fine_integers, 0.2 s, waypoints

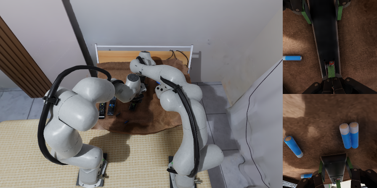R 535 25 14, -49 12 -86, -24 -97 0, 50. L 422 52 35, 0 1 -100, -24 -97 -1, 0. Camera -121 -5 1112, 51 0 -86, 4 -100 2
53481,2471,1367,-29520,3605,7958,4984,42207,5233,3460,-31069,3825,9,7

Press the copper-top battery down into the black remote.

53480,2472,1389,-29522,3635,7949,978,42230,5143,2783,-31084,3828,0,5
